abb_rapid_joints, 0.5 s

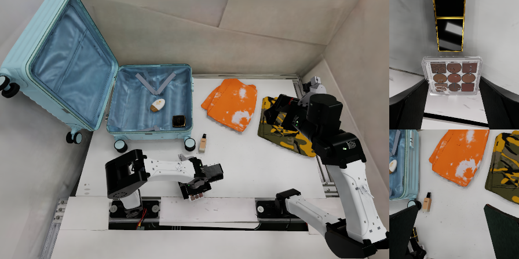R joints 17 54 79 -53 6 23, 252 -235 353, 87 16 -46, 1 -95 -31, 95. L joints -74 95 54 -50 -10 -94, 69 54 19, 16 8 -98, 34 -94 -2, 70. Camera -168 52 955, 51 1 -86, 0 -100 0
T_ROB_R: MoveAbsJ [16.7,53.6,79.4,-53.0,5.8,23.4], vmax, fine, tool0;
T_ROB_R: g_MoveTo 94.9;
T_ROB_L: MoveAbsJ [-73.9,94.9,53.9,-50.4,-10.1,-93.7], vmax, fine, tool0;
T_ROB_L: g_MoveTo 69.7;

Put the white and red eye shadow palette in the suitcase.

T_ROB_L: MoveAbsJ [-64.4,88.0,63.0,-64.4,-10.0,-83.3], vmax, fine, tool0;
T_ROB_L: g_MoveTo 29.0;
